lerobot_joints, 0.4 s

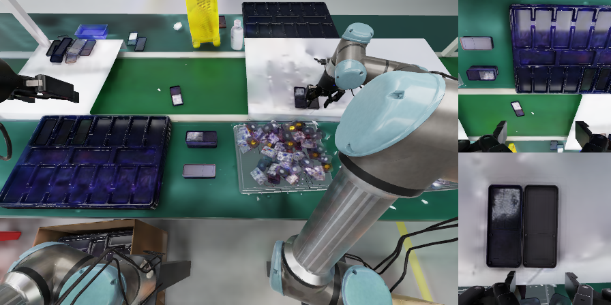R joints 72 -62 90 -118 -90 -192, 652 -372 97, -1 0 -100, -10 -100 0, 66. L joints 73 -126 111 -103 -81 -15, 374 370 436, 49 1 -87, -1 100 0, 88. Camera 77 2 762, 46 0 -89, 0 -100 0
{"right_j1.pos": 72.5, "right_j2.pos": -62.2, "right_j3.pos": 90.4, "right_j4.pos": -117.7, "right_j5.pos": -89.9, "right_j6.pos": -192.1, "right_grip.pos": 75, "left_j1.pos": 72.7, "left_j2.pos": -126.1, "left_j3.pos": 110.8, "left_j4.pos": -102.7, "left_j5.pos": -81.3, "left_j6.pos": -15.4, "left_grip.pos": 100}

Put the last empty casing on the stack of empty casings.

{"right_j1.pos": 72.3, "right_j2.pos": -61.2, "right_j3.pos": 93.4, "right_j4.pos": -121.9, "right_j5.pos": -89.9, "right_j6.pos": -192.2, "right_grip.pos": 75, "left_j1.pos": 72.7, "left_j2.pos": -126.1, "left_j3.pos": 110.8, "left_j4.pos": -102.7, "left_j5.pos": -81.3, "left_j6.pos": -15.4, "left_grip.pos": 100}
